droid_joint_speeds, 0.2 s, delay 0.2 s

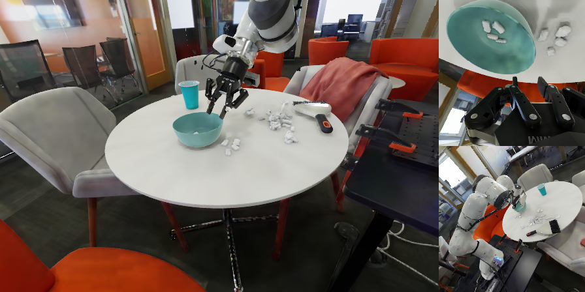R joints -45 62 54 -118 -11 156 -106, 569 232 118, 0 66 -75, -96 -22 -19, 41. Camera 175 616 347, 60 -59 -54, -73 -68 -6

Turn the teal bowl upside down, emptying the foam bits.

[0.10, 0.19, -0.15, 0.11, -0.03, 0.08, -0.11, 0.53]
